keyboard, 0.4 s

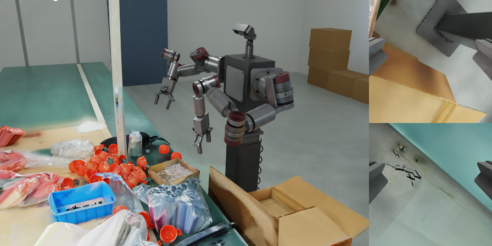R -158 698 2220, -31 94 -12, -84 -21 50, 83. L 101 712 1581, 12 95 28, 49 -30 82, 83. Camera 854, 0 34 94, 100 0 0

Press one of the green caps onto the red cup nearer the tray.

L> a33 f36 w93 i5 e19 j6
